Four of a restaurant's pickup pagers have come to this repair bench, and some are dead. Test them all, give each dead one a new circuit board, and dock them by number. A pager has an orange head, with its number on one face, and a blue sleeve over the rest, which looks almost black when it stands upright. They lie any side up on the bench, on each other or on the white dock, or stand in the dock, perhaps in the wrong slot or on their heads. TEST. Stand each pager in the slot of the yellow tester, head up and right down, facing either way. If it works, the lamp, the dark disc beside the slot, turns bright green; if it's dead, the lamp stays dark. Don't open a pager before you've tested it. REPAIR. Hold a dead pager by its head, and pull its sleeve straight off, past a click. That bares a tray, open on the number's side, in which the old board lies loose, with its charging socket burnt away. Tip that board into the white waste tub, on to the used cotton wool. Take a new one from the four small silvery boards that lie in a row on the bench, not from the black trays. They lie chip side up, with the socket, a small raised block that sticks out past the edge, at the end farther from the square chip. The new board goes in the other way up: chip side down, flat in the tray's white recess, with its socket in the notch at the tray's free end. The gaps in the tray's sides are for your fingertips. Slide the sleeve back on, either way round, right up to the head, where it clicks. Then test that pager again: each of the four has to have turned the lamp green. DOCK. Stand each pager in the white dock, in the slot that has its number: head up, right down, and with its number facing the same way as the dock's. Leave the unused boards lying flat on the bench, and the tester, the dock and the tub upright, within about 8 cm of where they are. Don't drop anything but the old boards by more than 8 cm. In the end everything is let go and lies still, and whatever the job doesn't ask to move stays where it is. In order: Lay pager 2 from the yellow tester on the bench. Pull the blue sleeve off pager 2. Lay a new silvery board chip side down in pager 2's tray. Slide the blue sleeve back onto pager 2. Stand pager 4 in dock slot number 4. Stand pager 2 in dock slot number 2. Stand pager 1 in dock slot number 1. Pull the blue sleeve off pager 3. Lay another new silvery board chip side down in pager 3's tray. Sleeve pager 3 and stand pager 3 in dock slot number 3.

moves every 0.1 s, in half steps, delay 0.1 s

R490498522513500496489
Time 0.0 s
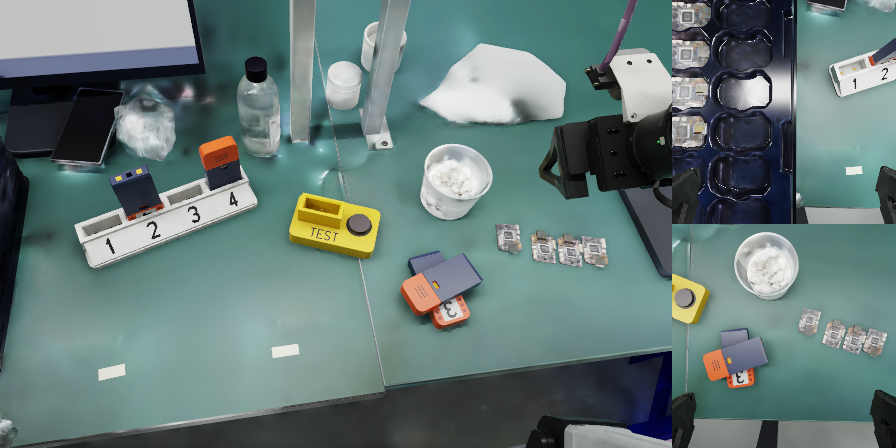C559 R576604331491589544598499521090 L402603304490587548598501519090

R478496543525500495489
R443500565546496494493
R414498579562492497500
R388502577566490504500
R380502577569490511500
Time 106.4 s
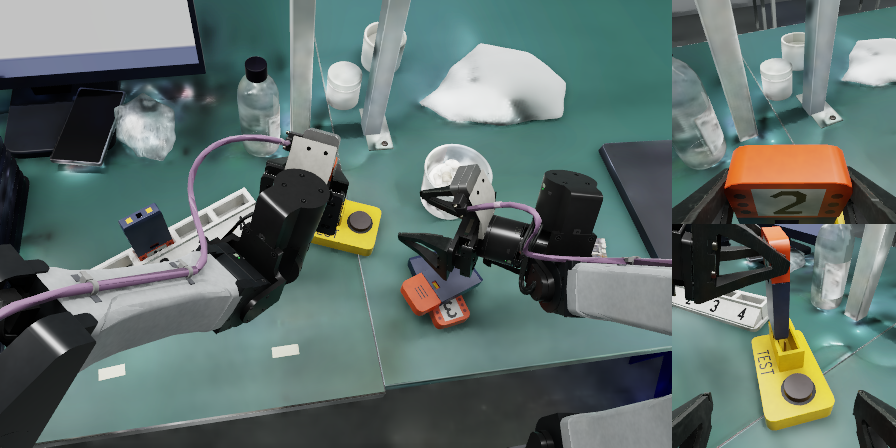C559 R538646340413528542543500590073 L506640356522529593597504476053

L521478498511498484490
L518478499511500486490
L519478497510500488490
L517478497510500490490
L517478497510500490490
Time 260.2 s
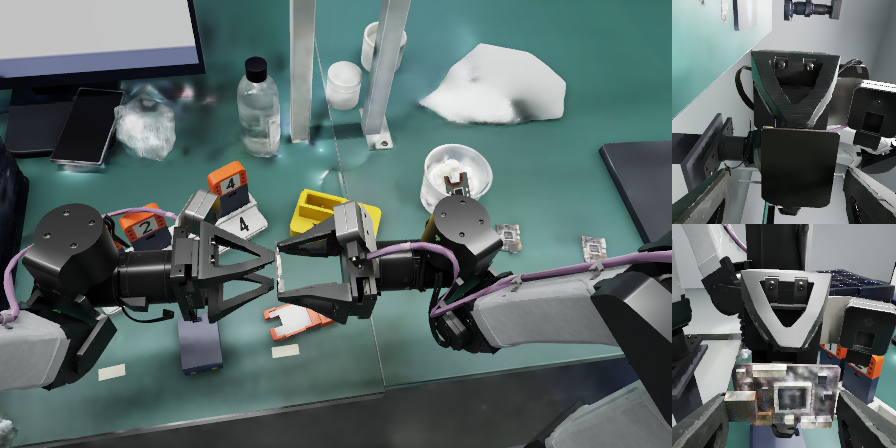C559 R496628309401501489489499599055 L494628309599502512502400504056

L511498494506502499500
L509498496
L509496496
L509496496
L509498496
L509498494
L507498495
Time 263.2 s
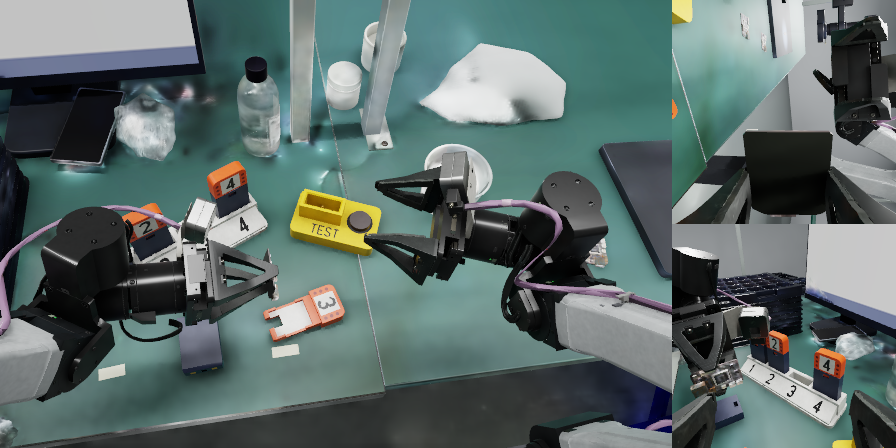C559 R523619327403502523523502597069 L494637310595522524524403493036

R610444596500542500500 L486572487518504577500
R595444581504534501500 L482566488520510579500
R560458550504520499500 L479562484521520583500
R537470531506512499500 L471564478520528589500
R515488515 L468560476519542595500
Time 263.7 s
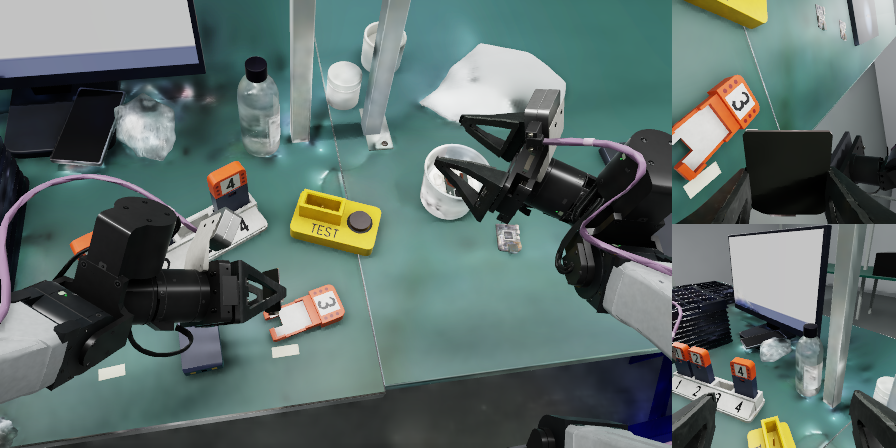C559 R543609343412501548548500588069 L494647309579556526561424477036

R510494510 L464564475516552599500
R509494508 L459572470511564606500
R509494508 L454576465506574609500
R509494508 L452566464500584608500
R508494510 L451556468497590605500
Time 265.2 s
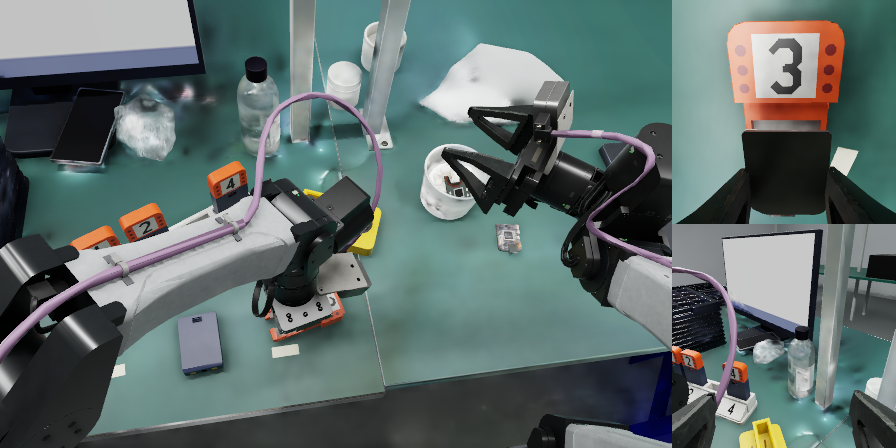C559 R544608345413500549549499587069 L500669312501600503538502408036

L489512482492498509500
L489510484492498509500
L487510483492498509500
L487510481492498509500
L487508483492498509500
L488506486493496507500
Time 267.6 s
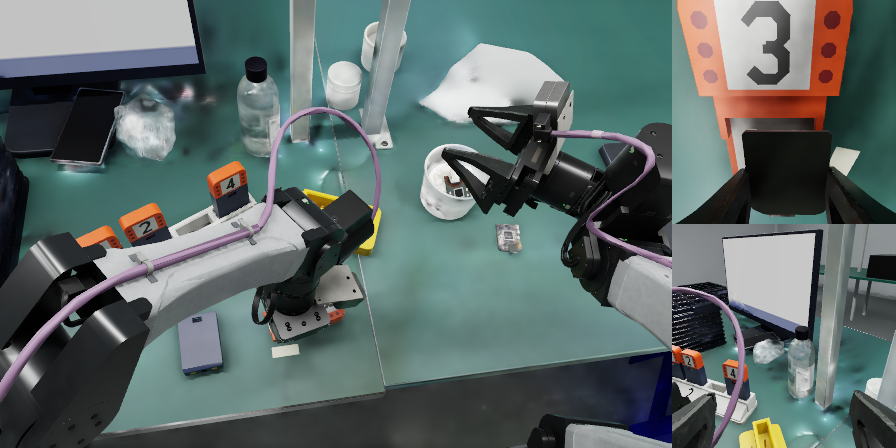C559 R544608345413500549549499587069 L498674309494600497540500408036

L504500501
hold
hold
hold
hold
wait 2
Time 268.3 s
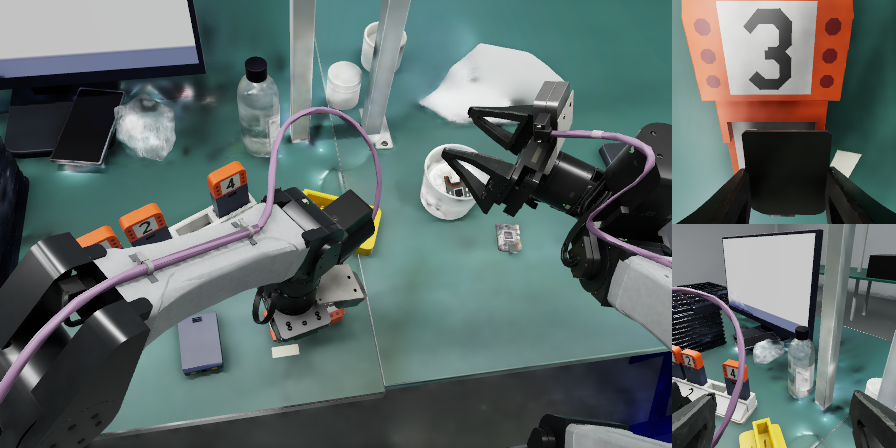C559 R544608345413500549549499587069 L498674309495600498539500408036

hold
hold
L498500498500500500514
L496500497500498502508
L498500500
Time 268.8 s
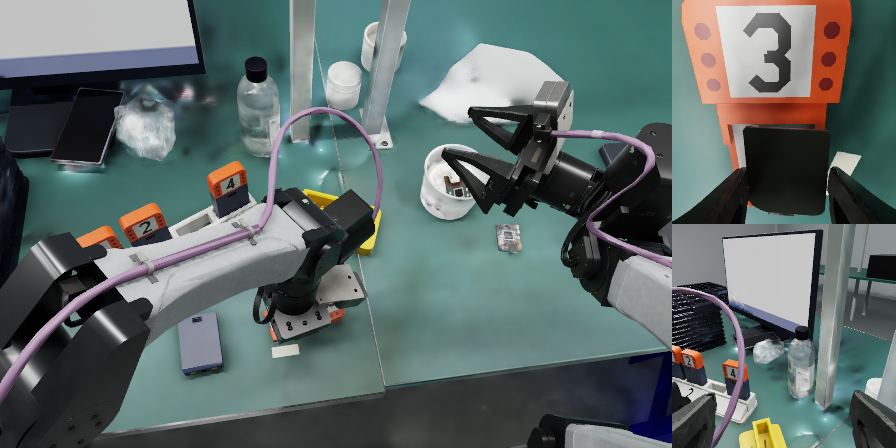C559 R544608345413500549549499587069 L499674310495600498539500408047

L500500502500498500500
L500500508502498498500
L501500516505496497500
L502500521505496495500
L501500525505494493500
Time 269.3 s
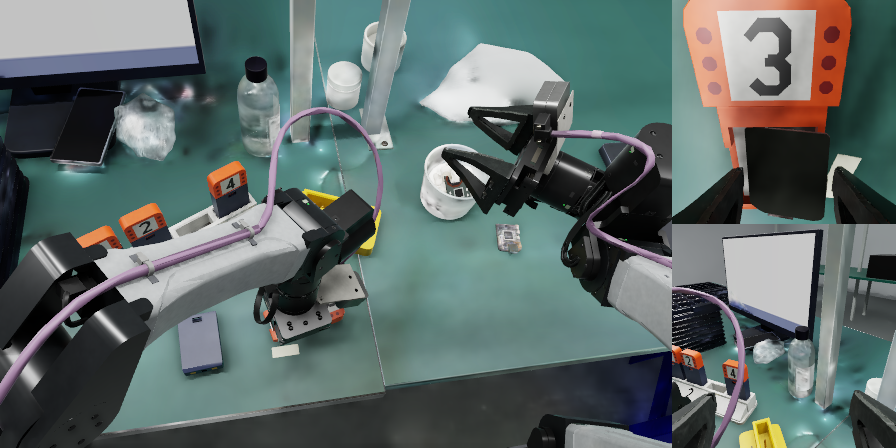C559 R544608345413500549549499587069 L499674310496600499539501408045

L503500525507496493500
L501498527507494493500
L498498524505494495500
L494498521503494496500
L489492514
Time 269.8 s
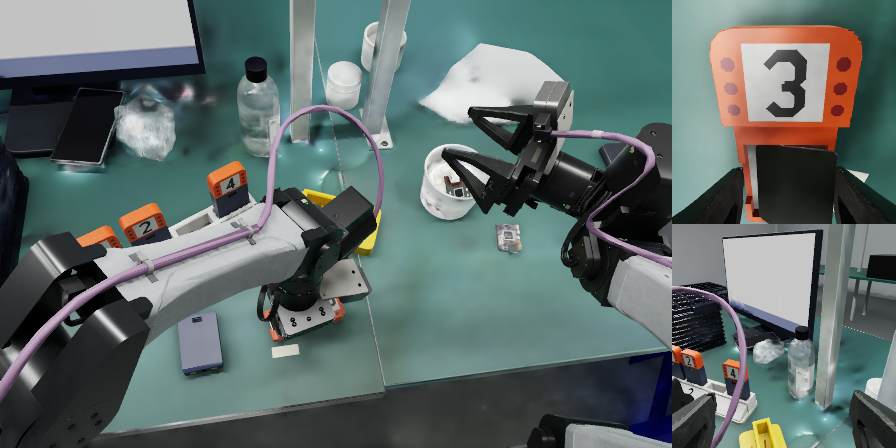C559 R544608345413500549549499587069 L501674312499600502539502408045

L486484508500496502500
L488476508
L490466508
L495464513503496496500
L501466518505496495500
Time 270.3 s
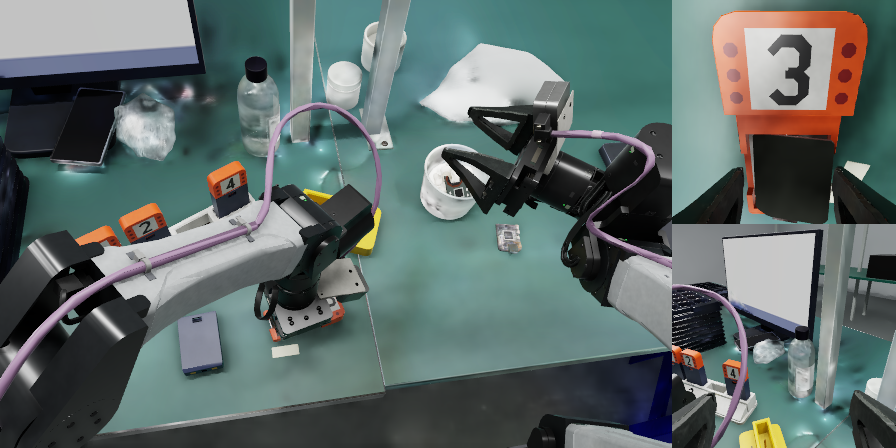C559 R544608345413500549549499587069 L500673312497600500540502408045

L499472516505496495500
L499472516505496495500
L499472516505496495500
L499472516505496495500
L499472516505496495500
L499472516505496495500
L502474513505498497500
L503482507
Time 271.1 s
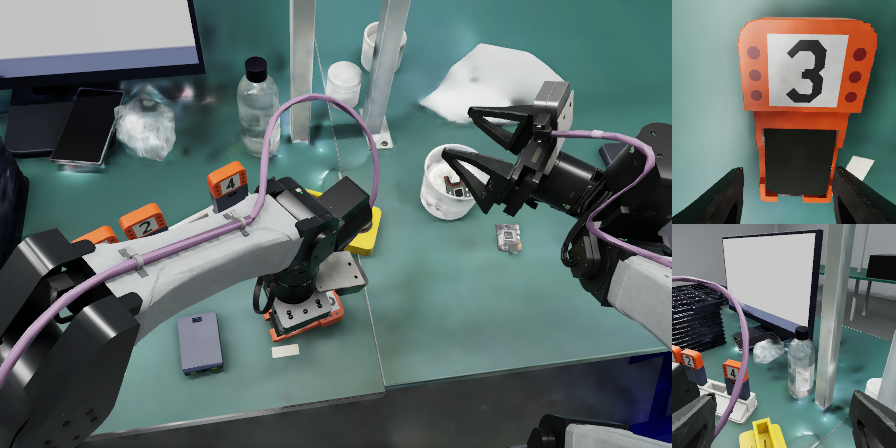C559 R544608345413500549549499587069 L499671314499600502541502409044

L502494500
L499504496
L499506496
L499506496
L498506498
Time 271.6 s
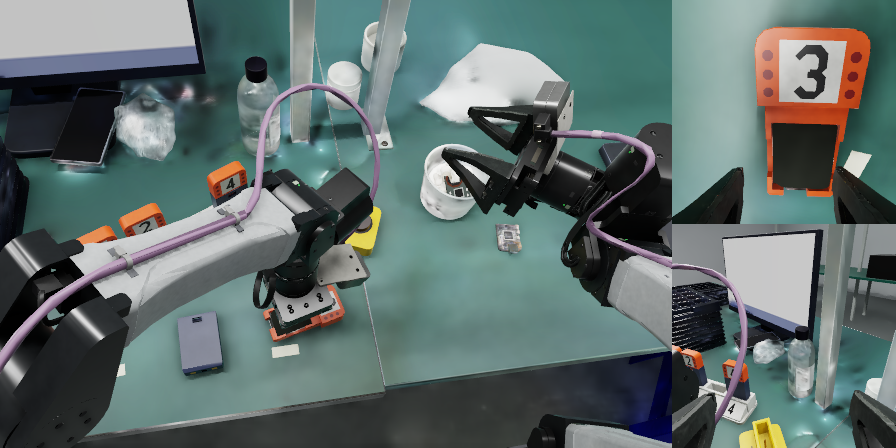C559 R544608345413500549549499587069 L500669314500600503541503409044

L500506498
L500506498
L500506498
L498506498
L498506500
L498506500
L498506498
L500506498
L498506498
L498506500
L498506500
L498504500
R494518499476502508510 L491492504514476503534
R490538498454506516510 L482478511528452505534
R482574486411512528506 L465454512551416501518
R474604477375516536500 L465420514575394492500
R467618461358520539500 L465412504587388480500
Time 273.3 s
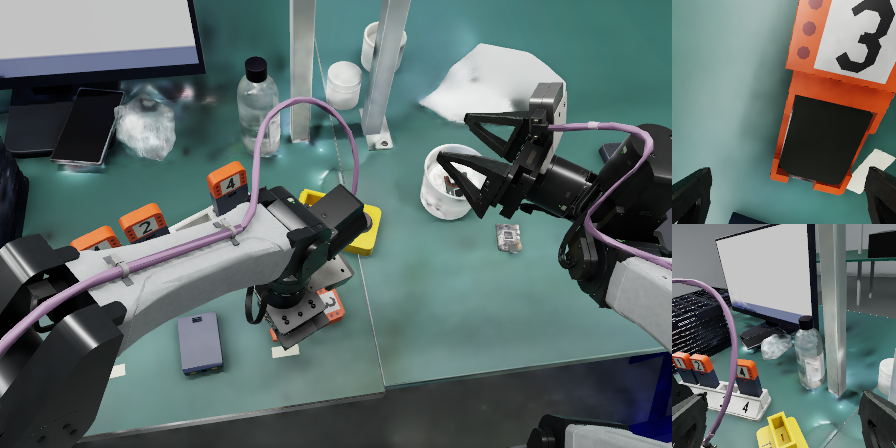C559 R543612345414505551550521584078 L494670313491599512561515422078

R465616457353524536500 L465420500591390468500
R468614451354530530500 L462446495590394456500
R469612449355532524500 L459464492587398447500
R471608448359536516500 L463476493589404435500
R471600448362538509500 L468476496594408424500
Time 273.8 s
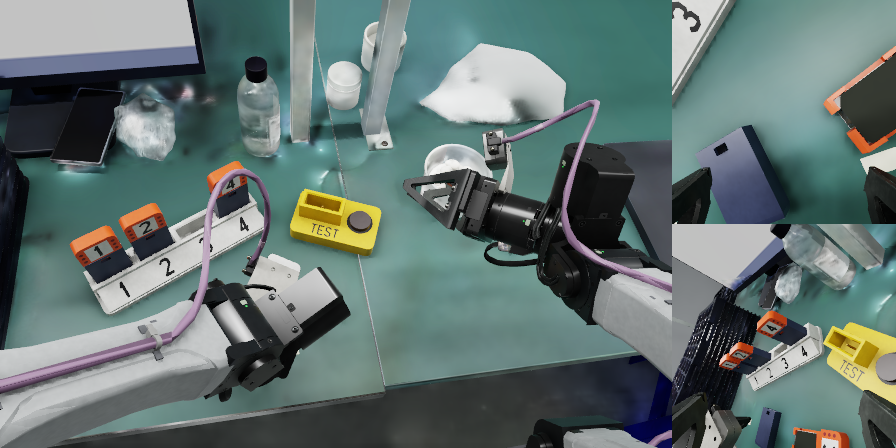C559 R535631337417531546548582531078 L483664305483585549594529482078

R473592450365544501500 L471492493586424422500
R473594450365546493500 L474506487575438425500
R476600445367552481500 L475520483550464452500
R478602443369554473500 L475526479529484477500
R483600440375560460500 L487510492516494491500
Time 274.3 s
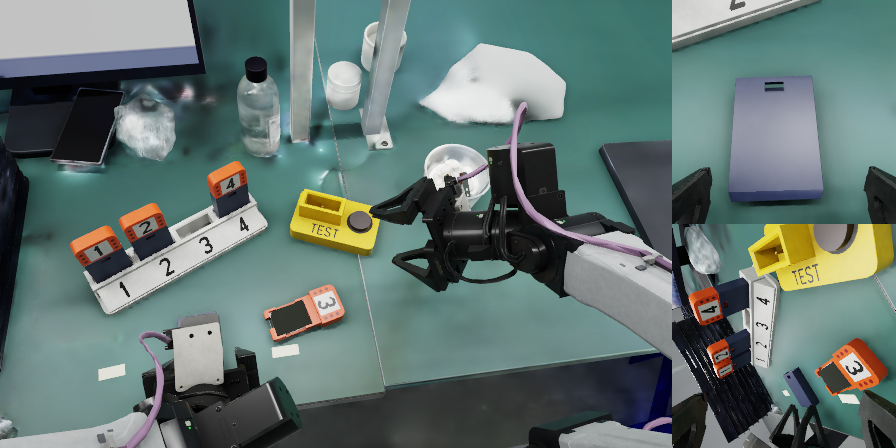C559 R527646330426562526546575453078 L472671296483568572597500522078

R486598436379562449500 L492500499508498500500
R476594443399554444500 L499492506506500501500
R468592451415546443500 L501490506506500501500
R466582455445524457500 L501490506506500501500
R463570458467504471500 L501490506506500503500
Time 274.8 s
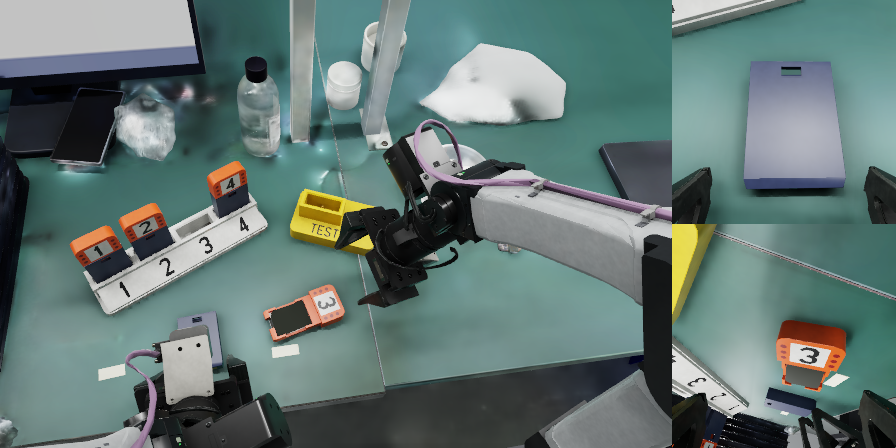C559 R517662323449586496540520411078 L470673294484567573597498523078

R484544464481498482500 L501490506506500503500
R496522477490498488500 L501490506506500501500
R507508487494502491500 L503492507506500501500
R508506487495502493500 L503492505
R509506485495500493500 L503494505
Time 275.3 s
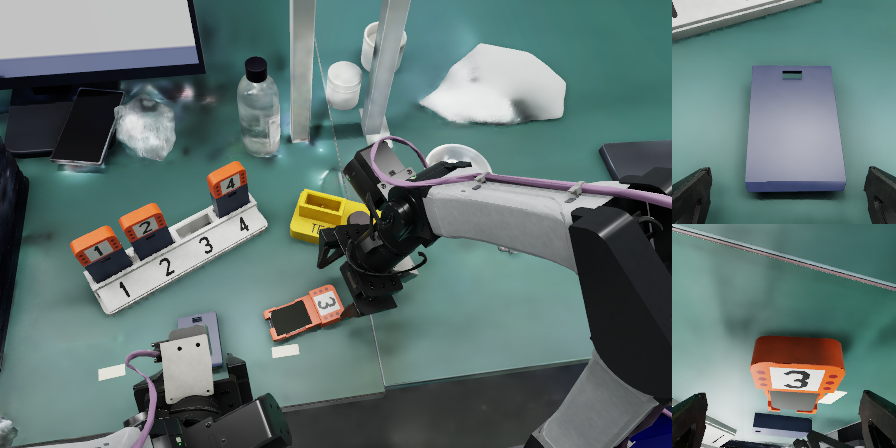C559 R513668320455589488541509409078 L470673295483566574597498524078

R509506485493500493500 L504496503
R509506485493500493500 L504498501
R507504487495500495500 L504498501
R504504491 L504498501
R501504494
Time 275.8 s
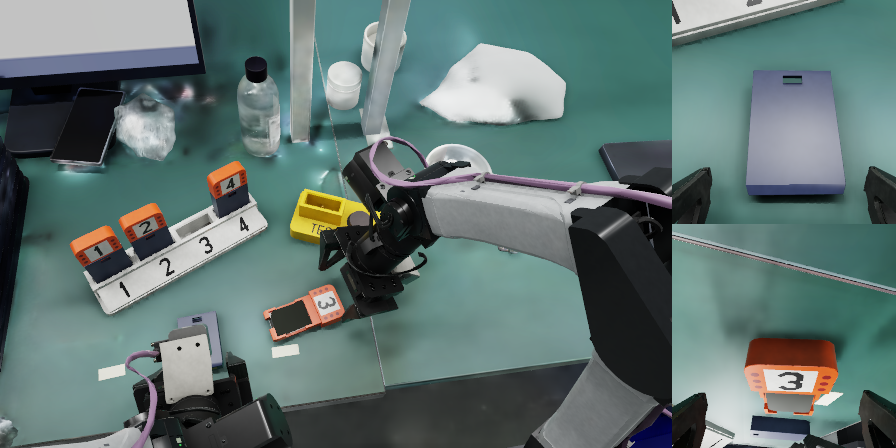C559 R513669319457589487541507409078 L470672295483565574597498524078

R501502496
hold
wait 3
R498504500 L503502507
R494508499498502500500 L506502513502502498500
R490516500 L508508522
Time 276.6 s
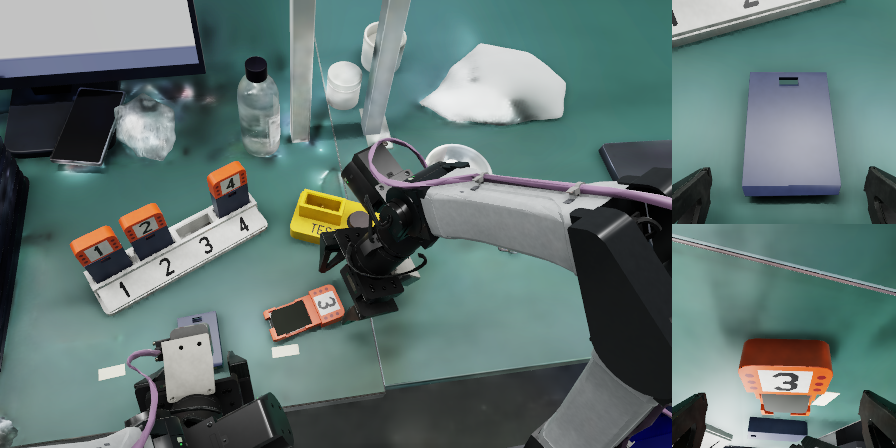C559 R514669319458590486541506409078 L471672295484564575597498523078

R486522499498502500500 L507516526
R484526499498502500500 L497524528500500502500
R484528501498502500500 L493528529497500504500
R488524500498500500500 L488524520497498504500
R493520497498498498500 L483524513495496505500
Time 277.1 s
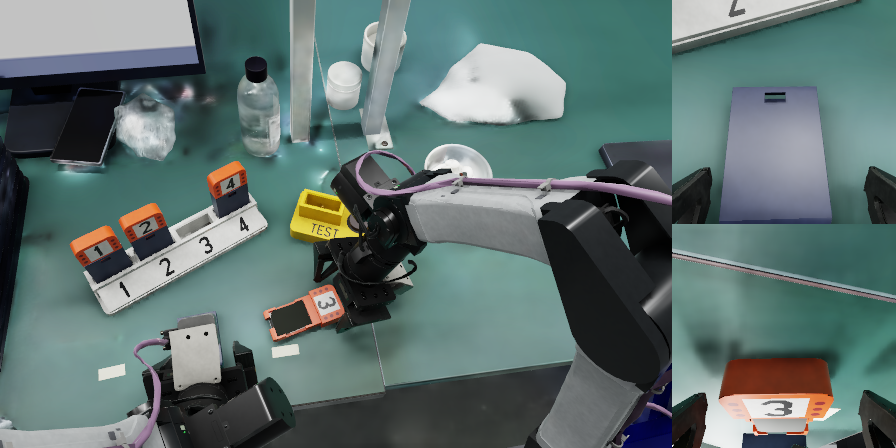C559 R512674317460590483541501409078 L471674300484563576597498522078

R494510499 L487520506495498503500
R493504503 L489516502
R495500505 L494512501
R495498507 L494512499
R495498507 L492514499
